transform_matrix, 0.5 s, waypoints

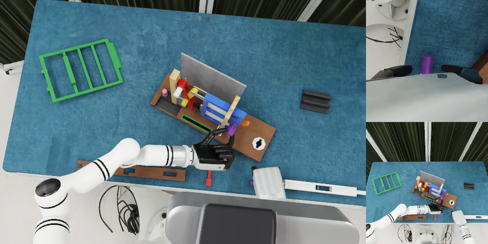R 262 -210 35, -1 11 -99, 97 25 2, 41, tips -9 71 134, -8 133 140, -15 90 84, -33 89 79, -52 94 76. L 396 -103 137, 80 -54 25, -30 -73 -62, 16, tips -7 73 134, -5 114 140, 6 84 87, 23 85 82, 42 91 79. Camera 202 15 1118, 21 2 -98, 10 -99 0
right matrix: -0.251 0.968 -0.011 0.262 0.962 0.250 0.113 -0.210 0.112 0.018 -0.994 0.035; gripper: 0.041; thumb: -0.009 0.071 0.134; index: -0.008 0.133 0.140; middle: -0.015 0.090 0.084; ring: -0.033 0.089 0.079; little: -0.052 0.094 0.076
left matrix: -0.516 -0.300 0.802 0.396 -0.420 -0.727 -0.543 -0.103 0.746 -0.617 0.249 0.137; gripper: 0.016; thumb: -0.007 0.073 0.134; index: -0.005 0.114 0.140; middle: 0.006 0.084 0.087; ring: 0.023 0.085 0.082; little: 0.042 0.091 0.079

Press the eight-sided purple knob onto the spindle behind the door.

right matrix: -0.081 0.997 -0.016 0.261 0.985 0.082 0.153 -0.205 0.154 -0.003 -0.988 0.036; gripper: 0.033; thumb: -0.009 0.073 0.133; index: -0.008 0.131 0.139
left matrix: -0.515 -0.301 0.803 0.397 -0.419 -0.728 -0.542 -0.103 0.748 -0.616 0.249 0.137; gripper: 0.000
